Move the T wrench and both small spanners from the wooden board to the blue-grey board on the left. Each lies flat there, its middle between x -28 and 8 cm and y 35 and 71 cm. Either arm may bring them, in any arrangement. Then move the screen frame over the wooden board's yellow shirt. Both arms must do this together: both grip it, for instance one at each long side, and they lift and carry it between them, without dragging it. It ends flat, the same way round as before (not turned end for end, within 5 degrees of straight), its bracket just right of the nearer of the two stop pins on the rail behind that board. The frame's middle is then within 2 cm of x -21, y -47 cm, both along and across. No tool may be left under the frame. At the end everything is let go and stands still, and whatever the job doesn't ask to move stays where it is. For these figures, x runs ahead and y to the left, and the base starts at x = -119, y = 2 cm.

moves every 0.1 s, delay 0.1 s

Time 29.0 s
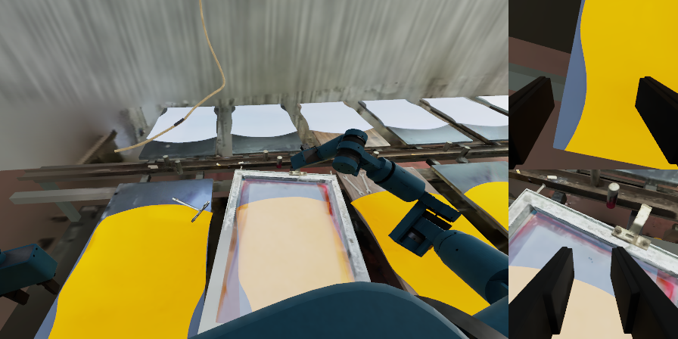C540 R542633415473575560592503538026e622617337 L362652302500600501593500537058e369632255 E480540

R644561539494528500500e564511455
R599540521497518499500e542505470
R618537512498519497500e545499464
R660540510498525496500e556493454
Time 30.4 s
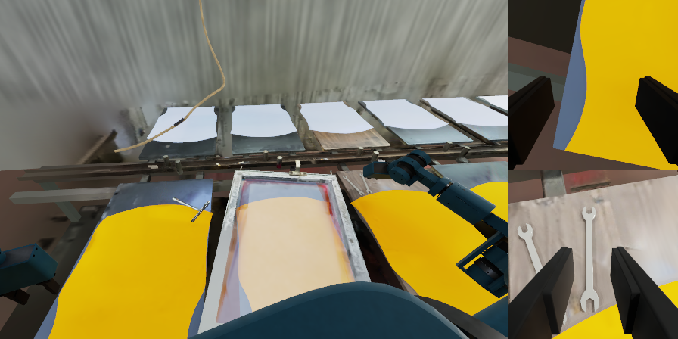C540 R626662428506578562599500490026e652618314 L362652302500600501593500537058e369632255 E480540

R500507499e499502498
R500501499
hold
hold
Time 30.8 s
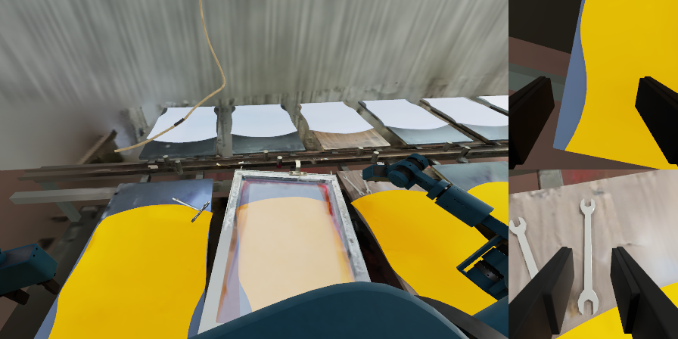C540 R626664427506579561599500490026e651619313 L362652302500600501593500537058e369632255 E480540

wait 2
R500503505
R499506510
R499507512
R499506512
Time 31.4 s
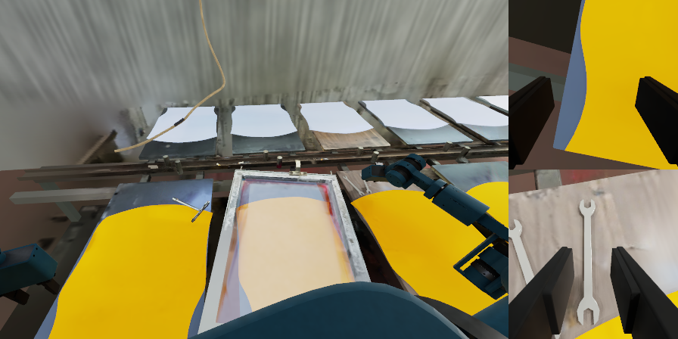C540 R626666430506579561599500489026e649619315 L362652302500600501593500537058e369632255 E480540

R499506511
R499507511500499500500
R499506511
R500507506
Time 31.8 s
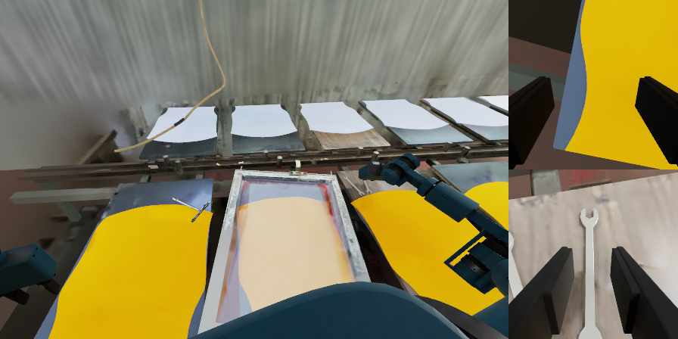C540 R626669435506579562600500490026e647620317 L362652302500600501593500537058e369632255 E480540

R500509501
R500508500
R500505500
R500503500
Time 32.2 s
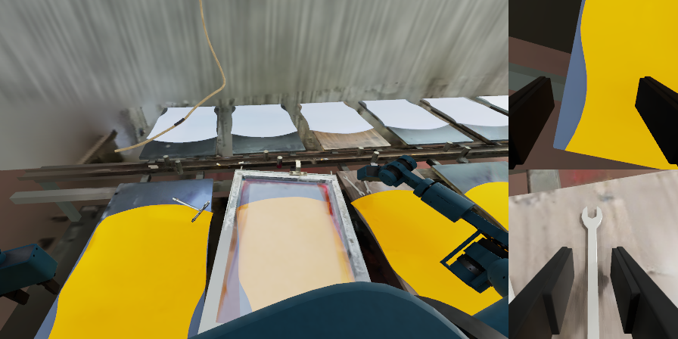C540 R626672436506579562600500490026e645620318 L362652302500600501593500537058e369632255 E480540

R500503499
R500502499
hold
R500501500
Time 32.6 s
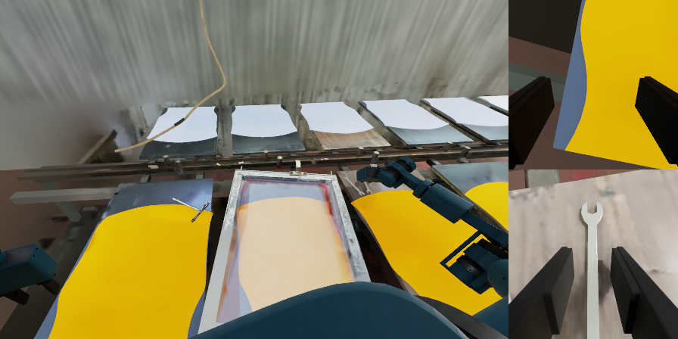C540 R626673436506579562600500490026e645621318 L362652302500600501593500537058e369632255 E480540

hold
hold
R500501500
R500500500500500500474
R500500500500500500474
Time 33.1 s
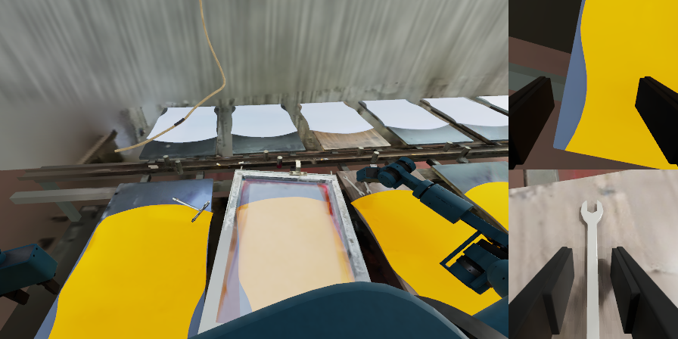C540 R626673436506579562600500490020e645621318 L362652302500600501593500537058e369632255 E480540

R500500500500500500487
R500500500500500500495
R500500500500500500495
R500499500500500500495
R500493500
R500488500
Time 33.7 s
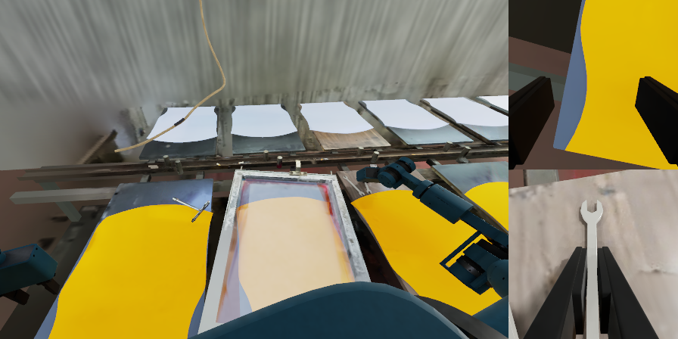C540 R626673436506579562600500490007e645621318 L362652302500600501593500537058e369632255 E480540

R500486500
R500485501
R500485501
R500485500
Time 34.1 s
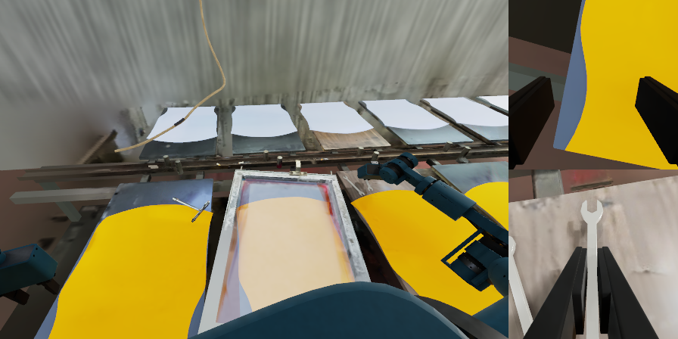C540 R626668436506579561600500490007e646619319 L362652302500600501593500537058e369632255 E480540

R500485501
R500488501
R500494500
hold
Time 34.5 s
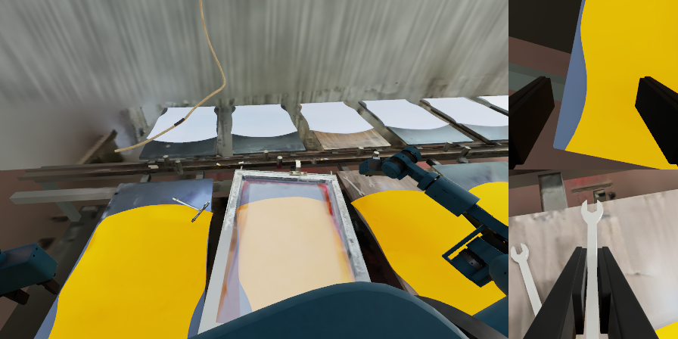C540 R626663436506579562600500490007e647618320 L362652302500600501593500537058e369632255 E480540

hold
hold
R488497499500498501495e497500502
R454488494499493502495e488503508
R416476486498488502495e477506516
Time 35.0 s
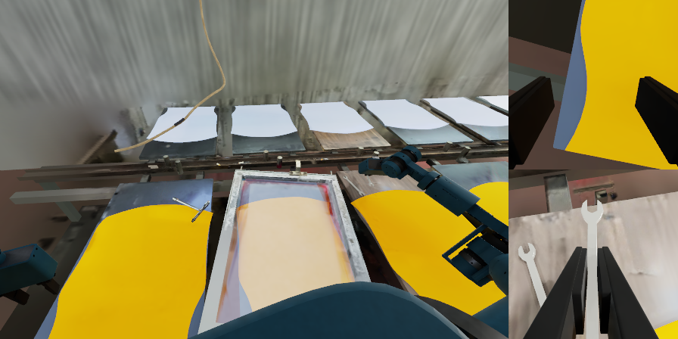C540 R621662435504579561600501493007e645618321 L362652302500600501593500537058e369632254 E480540

R393464475498483502495e468506522
R386455464500480501495e463506524
R396450457502480500495e462503523
R415453455502482500495e464501521
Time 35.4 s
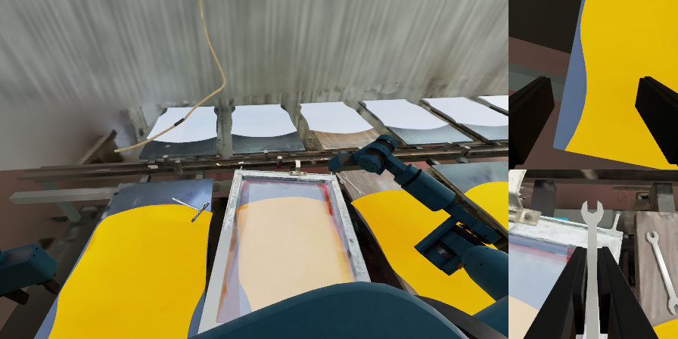C540 R578646422488580558598502518007e632620329 L362652302500600501593500537058e369632255 E480540

R438461460503486499495e470499517
R465475476503492499495e482499510
R486489491501496500495e493499504
R497497499
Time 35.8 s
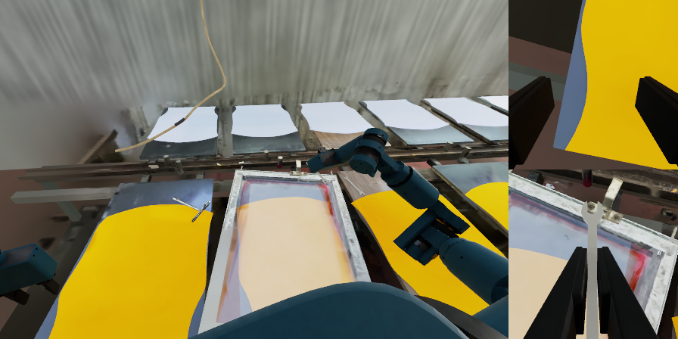C540 R555632408478579558593500536007e622620335 L362652302500600501593500537058e369632255 E480540

hold
hold
hold
R489504499500498500495e495501501
R459515497498493501495e480502506
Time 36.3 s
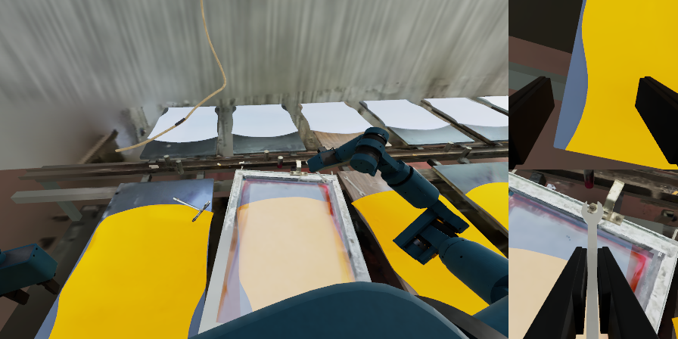C540 R553633407477579557593500537007e617621336 L362652302500600501593500537058e369632255 E480540

R421527492495486502495e460503511
R388535483494481502495e442502514
R366539469495477502495e428499513
R353539454496474502495e418495509
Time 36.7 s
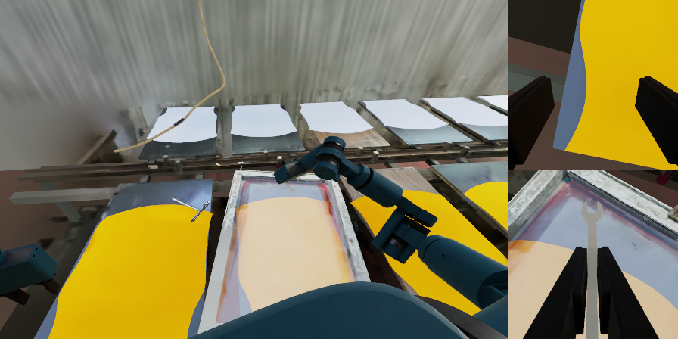C540 R508647400461581543579506560007e597620340 L362652302500600501593500537058e369632254 E480540

R353535442498475501495e412489504
R363529432501476500495e411484497
R379523432504477500495e418481490
R398514437505480500495e427480485
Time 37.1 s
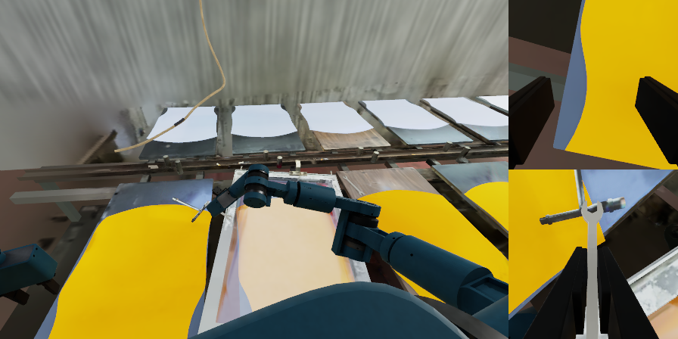C540 R455660377448581528556507583007e566617340 L362652302500600501593500537058e369632254 E480540

R418509445506483500495e438481482
R443503459506488500495e456484484
R467501475504493500495e474490490
R487498491e491496496
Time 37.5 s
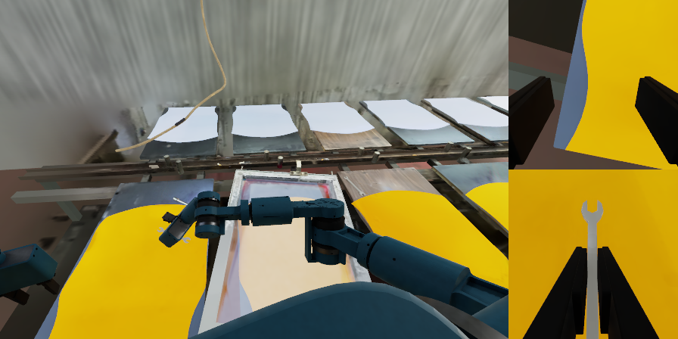C540 R422664355442579522535500594007e543610334 L362652302500600501593500537058e369632254 E480540

R498499498
hold
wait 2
R500506500
R500512500
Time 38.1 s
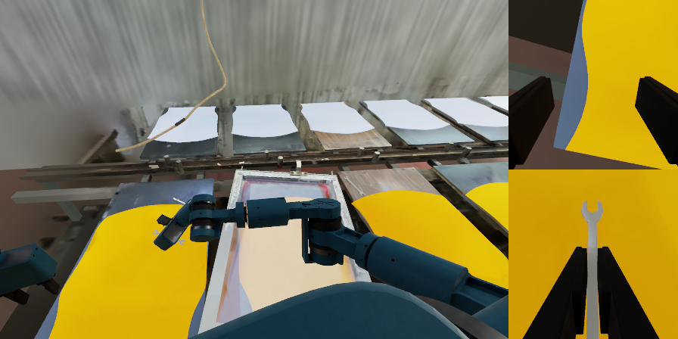C540 R422664355442579522535500594007e541609333 L362652302500600501593500537058e369632254 E480540

R501514500
R501513500
R500512500
R500508500
